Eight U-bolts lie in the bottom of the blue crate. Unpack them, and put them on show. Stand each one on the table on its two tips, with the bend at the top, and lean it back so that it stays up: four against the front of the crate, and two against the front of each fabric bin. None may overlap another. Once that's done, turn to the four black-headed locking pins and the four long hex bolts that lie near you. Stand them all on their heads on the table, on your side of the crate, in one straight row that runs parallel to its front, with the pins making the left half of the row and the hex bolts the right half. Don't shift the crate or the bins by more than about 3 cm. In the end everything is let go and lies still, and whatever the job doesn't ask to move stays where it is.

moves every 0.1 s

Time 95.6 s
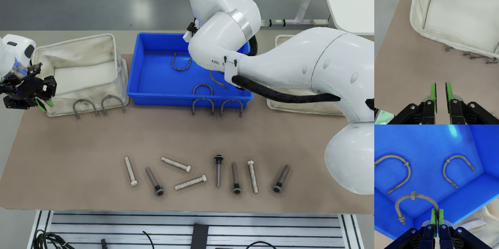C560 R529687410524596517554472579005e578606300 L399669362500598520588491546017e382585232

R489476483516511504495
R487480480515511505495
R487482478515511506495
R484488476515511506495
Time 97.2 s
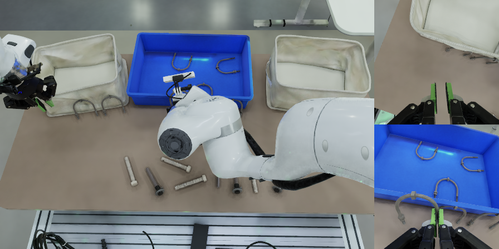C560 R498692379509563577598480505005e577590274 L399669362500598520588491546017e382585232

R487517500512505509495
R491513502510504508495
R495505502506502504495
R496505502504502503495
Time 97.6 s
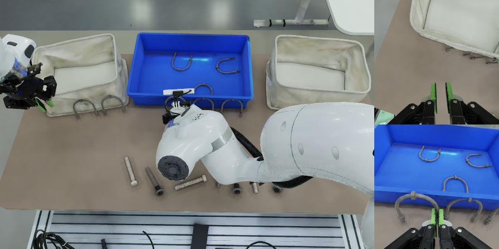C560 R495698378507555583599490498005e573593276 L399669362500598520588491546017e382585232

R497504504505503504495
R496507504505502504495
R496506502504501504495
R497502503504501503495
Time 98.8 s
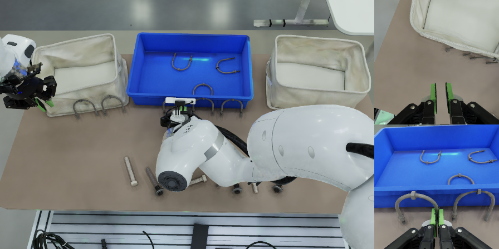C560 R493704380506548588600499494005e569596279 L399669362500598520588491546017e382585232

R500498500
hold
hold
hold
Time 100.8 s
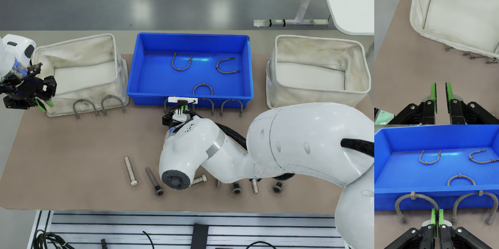C560 R493706382505547588600501494005e568597281 L399669362500598520588491546017e382585232

R500500500500500500512
R500500500500500500511
R500496501
hold
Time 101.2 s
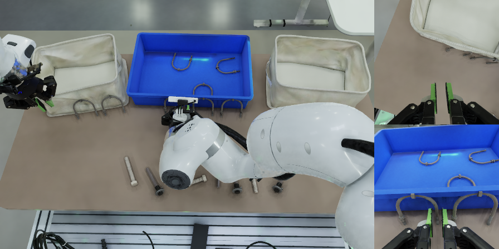C560 R494705382505546588600501494016e568597281 L399669362500598520588491546017e382585232

R500502499
hold
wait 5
R501488494496500500500
R502475487493501499500
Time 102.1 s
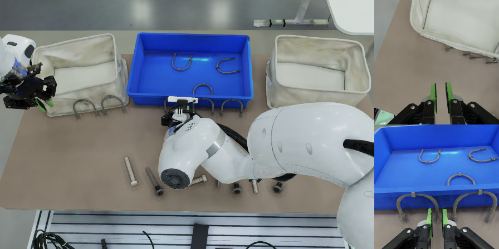C560 R493703381505549587600501493016e569596280 L399669362500598520588491546017e382585232

R504470488486501498500
R506480492482502497500
R506487501480502498500
R505485503481502498500
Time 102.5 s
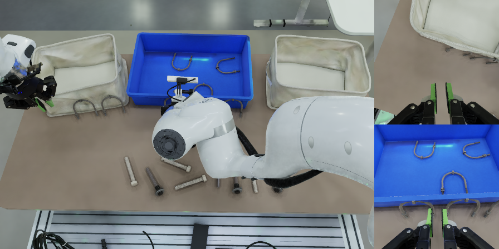C560 R496694379510569572599496491016e575592276 L399669362500598520588491546017e382585232

R506484503481502498508
R507485505481502498508
R508488509481502498506
R508490512480501498500
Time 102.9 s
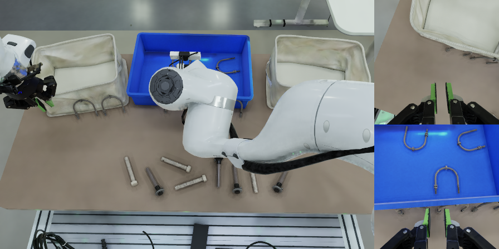C560 R499689382514585551599490489024e577592279 L399669362500598520588491546017e382585232

R509493515480501499500
R509494516481501500500
R511499517481501500500
R511502518481501501500
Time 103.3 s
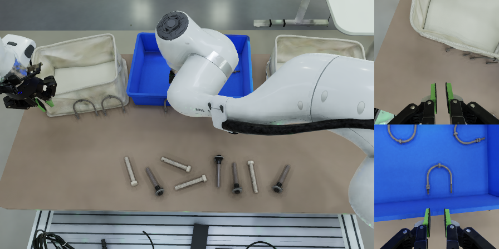C560 R503687387515595528599487490024e576597287 L399669362500598520588491546017e382585232

R512506520481501502500
R512509519481501503500
R512513517481501504500
R512516517482501505500
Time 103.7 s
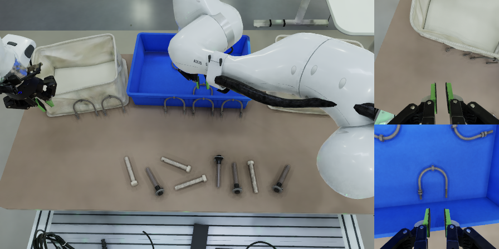C560 R510693395511599497599489492024e574611303 L399669362500598520588491546017e382585232

R512518515484501506500
R510516511487501506500
R508512508490501505500
R503504504495500502500
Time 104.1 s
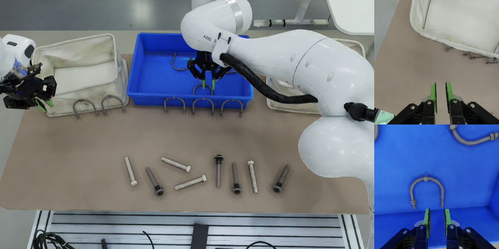C560 R514700400504598480599494492024e574624313 L399669362500598520588491546017e382585232

R503504503496500502500
R503505501496500502500
R506508503495500503500
R505507504497500503500
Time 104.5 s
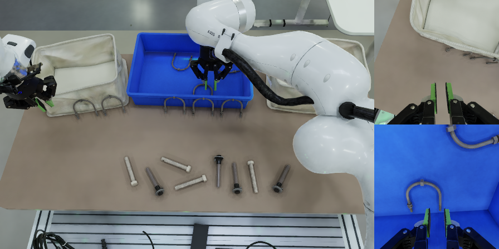C560 R516702400501597474600496492024e574629316 L399669362500598520588491546017e382585232

R503504502497500502500
R503503501497500502500
R504505502497500502500
R503505503497500502500
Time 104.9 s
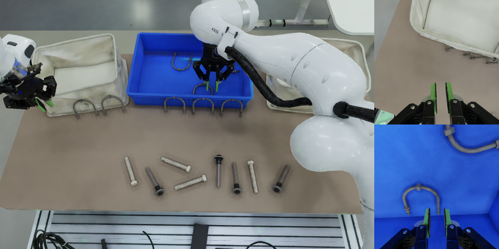C560 R517705401498595469600499492024e574634318 L399669362500598520588491546017e382585232

hold
Re500502501
Re501495498
Re502494498
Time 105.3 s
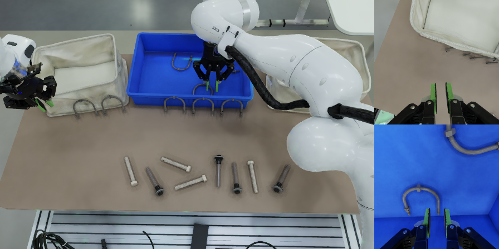C560 R517705401498595468600500492024e574637319 L399669362500598520588491546017e382585232

Re502494498
Re502494499
Re502494499
Re502495499
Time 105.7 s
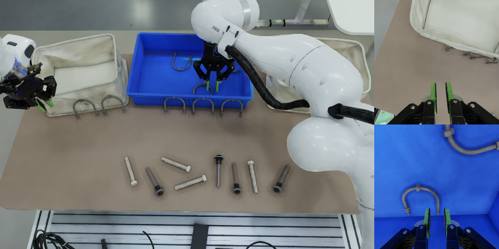C560 R517705401498595468600500492024e574636319 L399669362500598520588491546017e382585232

Re502495499
Re502495499
R501505498e504490498
R501510497e505487497
R501512497501500500500
R501506499
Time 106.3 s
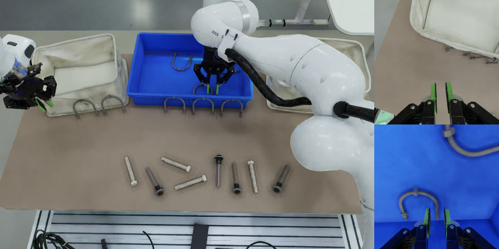C560 R518708400498595469600499492024e575634319 L399669362500598520588491546017e382585232

R500503498
R500504497
R500506497
R500505498
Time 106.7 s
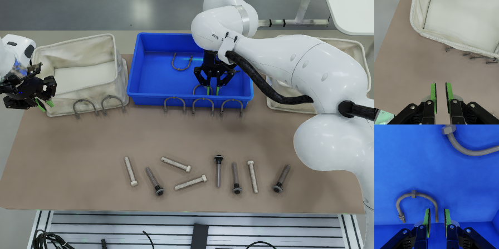C560 R518711399498595469600499492024e575631318 L399669362500598520588491546017e382585232

R500503499
R499504500500500500475
R499504500500500500475
R499502501500500500478
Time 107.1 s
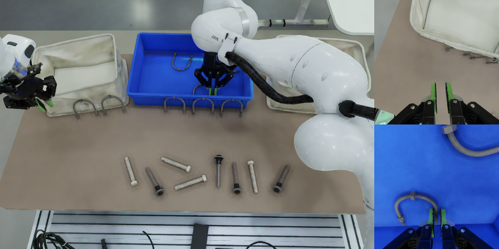C560 R518712399498595469600499492008e576631318 L399669362500598520588491546017e382585232

R500501500500500500488
R500501500500500500495
R500501500500500500495
R500491500500500500495
R500480500
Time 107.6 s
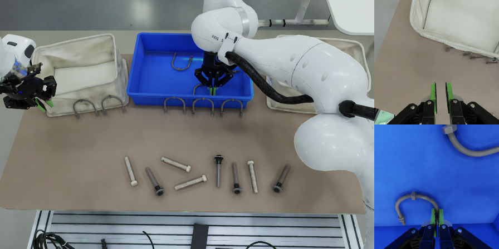C560 R518710399498595469600499492005e576629317 L399669362500598520588491546017e382585232

R494467503507500499495
R488462506514500497495
R485463501519499496495
R487465496518499496495
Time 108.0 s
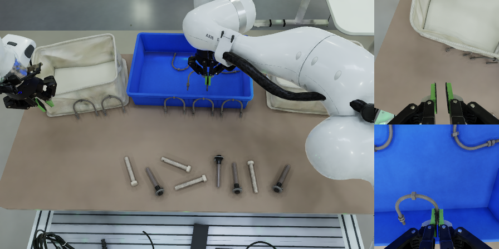C560 R512694401502599490600498493005e575617309 L399669362500598520588491546017e382585232

R489470490517500497495
R488473486517500497495
R484482480517500497495
R483488478516500498495
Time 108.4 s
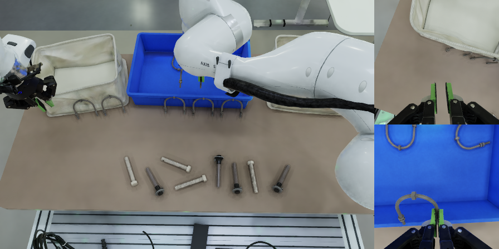C560 R507684396505599511600496492005e577602296 L399669362500598520588491546017e382585232

R481496478516500498495
R480499480516500498495
R477504480517500498495
R476506483517500499495
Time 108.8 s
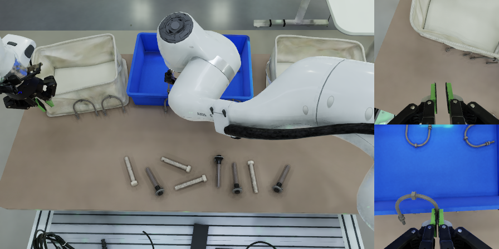C560 R497684386507593537600495492005e576594283 L399669362500598520588491546017e382585232

R476509487517500499495
R475510489517500499495
R473511491518499499495
R473513492518499500495
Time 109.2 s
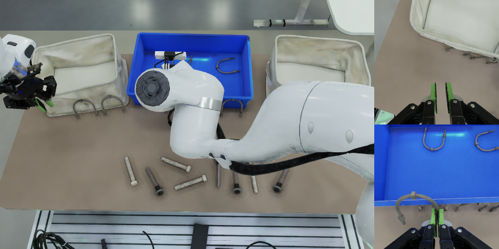C560 R486689380507581558600496493005e572594279 L399669362500598520588491546017e382585232

R474515496518500500495
R474515499518500500495
R484508501511500500495
R487508503510500500495
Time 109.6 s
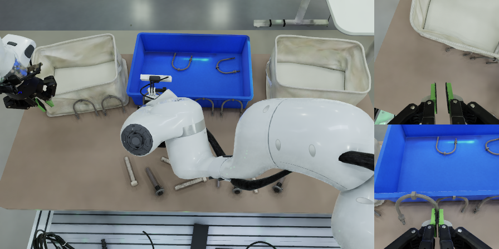C560 R477694379507568573600497493005e565598280 L399669362500598520588491546017e382585232

R487506506511500500495
R483514501513500500495
R489508501507500500495
R494501505506500501495
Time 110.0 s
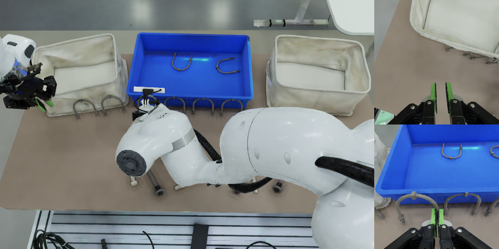C560 R473699379507558581600498493005e560601280 L399669362500598520588491546017e382585232

R496502506506500501495
R494508503506499500495
R494507503505500500495
R495502505505500501495
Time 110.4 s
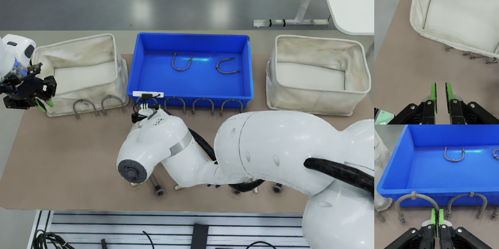C560 R471701380506553585600499493005e558603281 L399669362500598520588491546017e382585232

R495503504505500500495
R495505502505500500495
R495503503504500500495
R497500502
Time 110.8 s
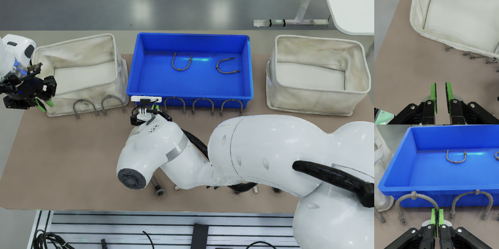C560 R470703381506548588600499494005e555605281 L399669362500598520588491546017e382585232

R499498502
R499498501
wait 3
R499500502
R500502504
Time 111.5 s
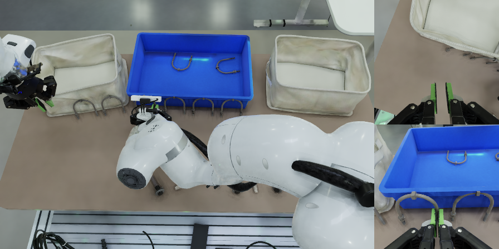C560 R470703382506547588600499494005e555606281 L399669362500598520588491546017e382585232

R500503505
R500504505499499500495
R500504503
R500505502
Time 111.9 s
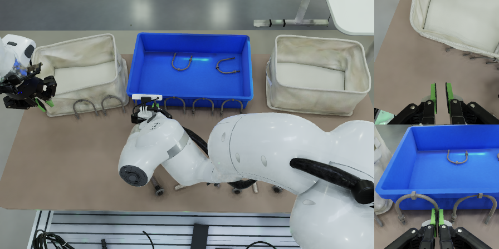C560 R470704383505548588600499494005e555606282 L399669362500598520588491546017e382585232

R500505501
R499505500
R499504501
R500505500
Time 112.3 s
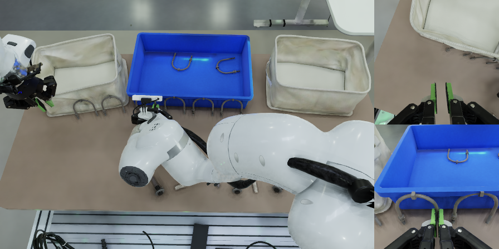C560 R470705384505547588600499495005e554607283 L399669362500598520588491546017e382585232

R500507500
R500508500
R500500500
R500500500500500500495
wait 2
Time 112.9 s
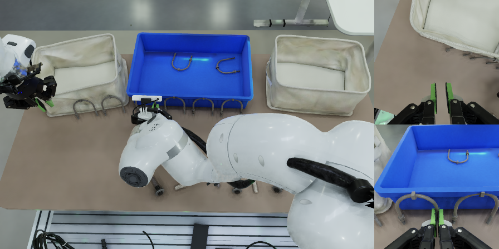C560 R470705384505547588600499495005e554607283 L399669362500598520588491546017e382585232

R500501500500500500514
R500501500500500500512
R500501500500500500511
hold
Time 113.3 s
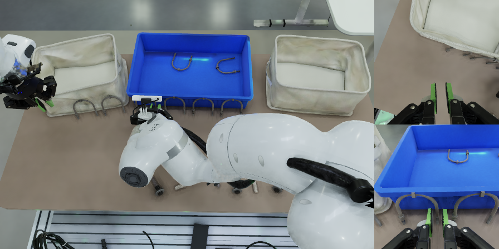C560 R470706384505547588600499495017e554607283 L399669362500598520588491546017e382585232

hold
hold
hold
R497481493
R493462486
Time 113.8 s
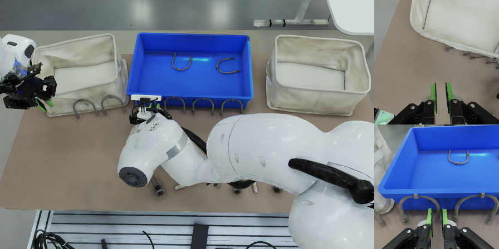C560 R468701383504547588600500495016e555606282 L399669362500598520588491546017e382585232

R495452497498499499500
R499461512495498497500
R504479529491495496500
R504487530489494496500
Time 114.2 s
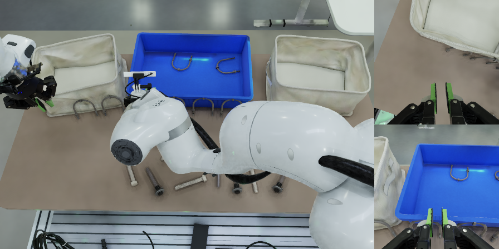C560 R468687389503553585600495500016e561602282 L399669362500598520588491546017e382585232

R508495529488493496508
R509499530489492496508
R511505530489492497506
R512507529489492497500
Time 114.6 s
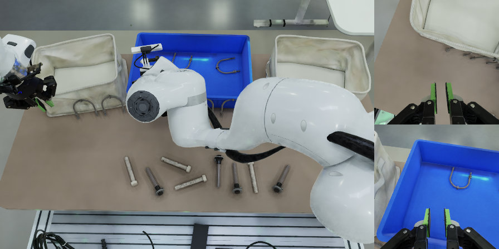C560 R473687401497565576599490512024e565604289 L399669362500598520588491546017e382585232

R511508527489491497500
R511509527490490498500
R512513527490490499500
R512514527490490499500
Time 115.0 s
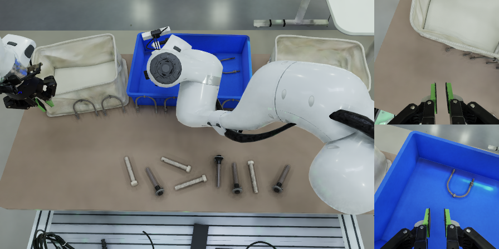C560 R479692413490575565596489527024e569608298 L399669362500598520588491546017e382585232

R511515526490490500500
R509515525491490501500
R504508515495493501500
R502507513495494501500
